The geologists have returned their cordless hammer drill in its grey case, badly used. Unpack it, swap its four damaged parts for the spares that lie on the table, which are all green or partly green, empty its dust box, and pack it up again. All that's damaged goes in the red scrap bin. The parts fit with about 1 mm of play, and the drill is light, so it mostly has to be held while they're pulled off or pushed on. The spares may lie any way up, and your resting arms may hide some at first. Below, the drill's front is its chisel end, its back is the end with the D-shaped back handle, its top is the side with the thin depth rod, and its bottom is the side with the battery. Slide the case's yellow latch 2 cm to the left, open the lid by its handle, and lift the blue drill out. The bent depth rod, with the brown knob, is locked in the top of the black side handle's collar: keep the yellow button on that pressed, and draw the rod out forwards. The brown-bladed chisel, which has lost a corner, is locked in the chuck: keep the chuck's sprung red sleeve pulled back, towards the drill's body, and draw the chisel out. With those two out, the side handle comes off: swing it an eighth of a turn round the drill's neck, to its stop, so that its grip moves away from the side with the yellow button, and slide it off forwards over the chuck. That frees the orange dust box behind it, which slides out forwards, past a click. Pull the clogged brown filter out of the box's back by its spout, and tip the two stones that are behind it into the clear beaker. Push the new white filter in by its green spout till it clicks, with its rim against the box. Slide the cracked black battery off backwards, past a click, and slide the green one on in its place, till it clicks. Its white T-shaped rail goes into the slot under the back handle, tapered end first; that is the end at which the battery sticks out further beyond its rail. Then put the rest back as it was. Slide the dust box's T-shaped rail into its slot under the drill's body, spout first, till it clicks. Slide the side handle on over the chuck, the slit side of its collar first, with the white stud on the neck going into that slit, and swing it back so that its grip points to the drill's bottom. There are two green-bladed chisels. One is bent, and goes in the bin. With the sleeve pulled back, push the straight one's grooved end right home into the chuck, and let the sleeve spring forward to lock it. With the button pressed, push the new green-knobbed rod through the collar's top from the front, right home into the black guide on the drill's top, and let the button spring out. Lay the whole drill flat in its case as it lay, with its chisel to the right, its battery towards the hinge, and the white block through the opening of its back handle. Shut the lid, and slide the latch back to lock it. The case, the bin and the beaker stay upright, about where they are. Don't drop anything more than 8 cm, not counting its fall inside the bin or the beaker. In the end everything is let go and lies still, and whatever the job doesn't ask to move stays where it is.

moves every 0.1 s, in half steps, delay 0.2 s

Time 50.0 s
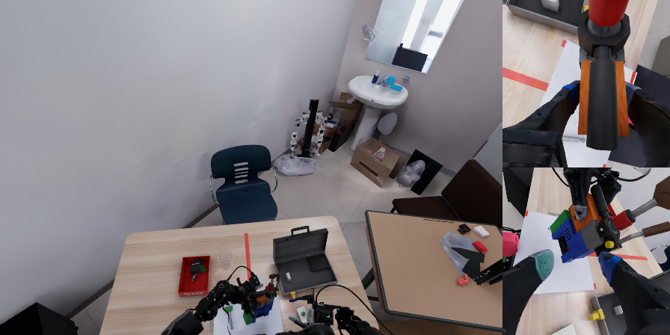C545 R537764323405527516508472596049e594714277 L509775333568573509534479408038e435738290

R526508498464492500500 L521520450521534482490
R500514500475498500500 L522520453517538481490
R482516496484498499500 L517528462511532485490e492490510
R477518494491500495500 L513534468506526489490e495488521
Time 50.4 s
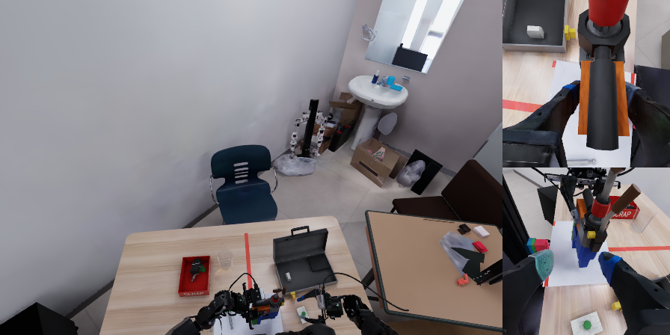C545 R541763324403525503502495600049e594714282 L513777325579561504510494401038e434739287

R487512495493500496500 L504534482502514494490
R496508492494500498500 L496538494
R504508495e502490511 L499522497
R506508496494500498500e503490510 L503508492e499494510
